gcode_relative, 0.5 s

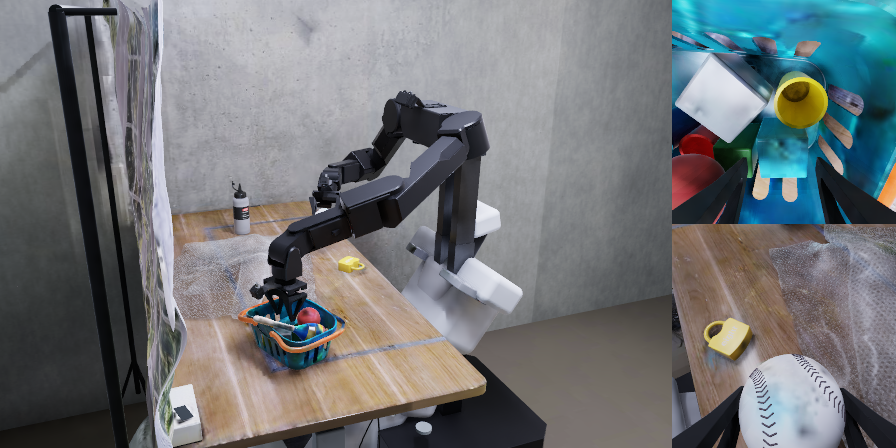R 317 -159 137, 39 69 -61, 87 -50 -1, 71. L 600 355 77, 3 5 -100, 44 -90 -3, 54. Camera 947 1686 824, -32 -88 -34, -94 34 0

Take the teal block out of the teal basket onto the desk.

T1 G91 G1 X0.0 Y0.0 Z0.0 A0.0 B0.0 C0.0 S29.9
T2 G91 G1 X-0.7 Y-0.3 Z-2.6 A-0.5 B0.3 C0.2 S53.6
